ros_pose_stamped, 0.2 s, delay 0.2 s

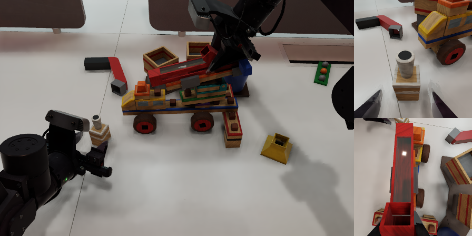R 406 -39 175, -11 50 -86, 98 17 -2, 24. L 314 206 35, 88 -33 -36, -35 -94 0, 58. Camera -74 40 533, 68 -2 -74, 0 -100 2
right_pose: {position: {x: 0.4055, y: -0.0389, z: 0.1748}, orientation: {x: -0.622, y: -0.736, z: -0.163, w: 0.210}}
right_gripper: {position: 0.0242}
left_pose: {position: {x: 0.3141, y: 0.2059, z: 0.0355}, orientation: {x: 0.810, y: -0.146, z: 0.559, w: 0.100}}
left_gripper: {position: 0.0578}

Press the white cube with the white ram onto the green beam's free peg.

right_pose: {position: {x: 0.4069, y: -0.0381, z: 0.1789}, orientation: {x: -0.619, y: -0.731, z: -0.180, w: 0.222}}
right_gripper: {position: 0.0000}
left_pose: {position: {x: 0.3271, y: 0.2010, z: 0.0319}, orientation: {x: 0.807, y: -0.147, z: 0.563, w: 0.102}}
left_gripper: {position: 0.0586}
